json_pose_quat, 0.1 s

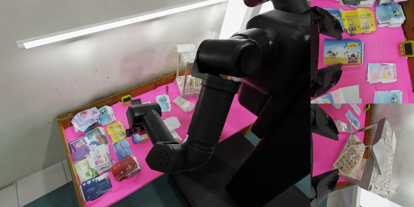R 263 -217 206, 80 14 -58, 16 -99 -2, 82. L 305 362 31, 37 -8 -93, -24 -97 -1, 72. Camera -261 588 919, 59 -34 -73, -50 -86 0
{"right": {"position": [0.263, -0.217, 0.206], "rotation": [0.047, -0.885, -0.066, -0.458], "gripper": 0.082}, "left": {"position": [0.305, 0.362, 0.031], "rotation": [0.016, 0.974, -0.120, 0.193], "gripper": 0.072}}

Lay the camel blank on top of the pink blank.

{"left": {"position": [0.288, 0.337, 0.061], "rotation": [0.023, 0.969, -0.143, 0.198], "gripper": 0.065}}
